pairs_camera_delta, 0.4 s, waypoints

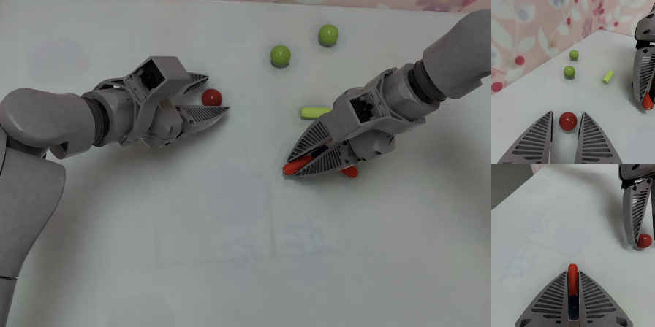R 86 1 805, -56 41 72, -41 -89 18, 16. L -57 -107 816, 54 -22 81, 56 81 -15, 52. Camera 799, 9 -24 -97

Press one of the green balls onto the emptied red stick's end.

R: position x=+0 y=+0 z=+0 rotation rx=+0.1 ry=+0.1 rz=+0.5 grip=-16 | L: position x=+34 y=-28 z=-31 rotation rx=+1.7 ry=-0.1 rz=-5.1 grip=+5
